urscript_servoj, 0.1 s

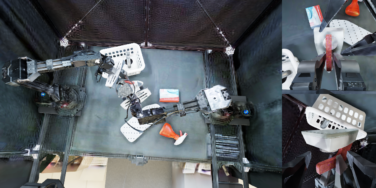R joints 17 27 -23 -60 87 71, 34 59 241, 82 25 -51, -46 82 -35, 62. L joints 18 -14 19 -18 59 -143, 54 88 238, -13 -48 -87, -97 26 0, 9. Camera -266 -4 1051, 31 2 -95, 6 -100 0
servoj([0.2899, 0.4765, -0.4028, -1.0414, 1.5210, 1.2407]) # right
rq_move(0) # right
servoj([0.3099, -0.2418, 0.3357, -0.3057, 1.0337, -2.4995]) # left
rq_move(217) # left

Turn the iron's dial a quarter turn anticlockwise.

servoj([0.2764, 0.4813, -0.3825, -1.0433, 1.5059, 1.2401]) # right
rq_move(255) # left
